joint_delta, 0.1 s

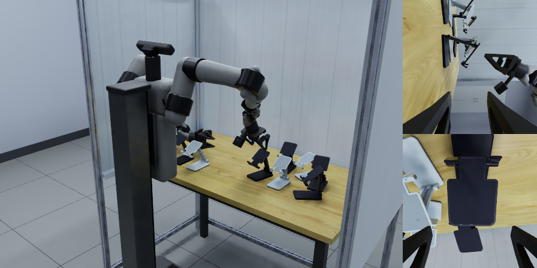R joints -65 81 -82 -125 -63 -15 -47, 378 -249 160, 42 -11 -90, 25 97 -1, 83. L joints -39 35 -64 -61 98 45 -64, 416 46 88, 10 -100 1, -1 1 100, 38. Camera -1053 -1133 821, 71 61 -34, 65 -76 0

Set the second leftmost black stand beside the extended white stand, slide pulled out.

R518483502520486512512502 L500500500500500500500499
